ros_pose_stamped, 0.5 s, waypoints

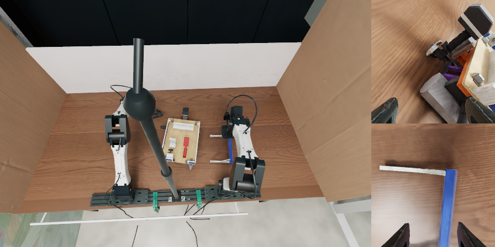R 291 -304 139, 29 -7 -95, -4 -100 6, 43. L 476 90 103, 2 -92 -39, -73 -28 62, 62. Camera -149 -35 1010, 51 -3 -86, -5 -100 0
right_pose: {position: {x: 0.2909, y: -0.3041, z: 0.1395}, orientation: {x: 0.988, y: -0.015, z: 0.147, w: 0.033}}
right_gripper: {position: 0.0431}
left_pose: {position: {x: 0.4758, y: 0.0903, z: 0.1029}, orientation: {x: 0.767, y: -0.326, z: 0.228, w: 0.503}}
left_gripper: {position: 0.0621}

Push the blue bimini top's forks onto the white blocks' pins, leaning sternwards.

right_pose: {position: {x: 0.2884, y: -0.3226, z: 0.1125}, orientation: {x: 0.989, y: -0.048, z: 0.127, w: 0.067}}
right_gripper: {position: 0.0424}
left_pose: {position: {x: 0.4758, y: 0.0903, z: 0.1028}, orientation: {x: 0.767, y: -0.326, z: 0.227, w: 0.503}}
left_gripper: {position: 0.0616}
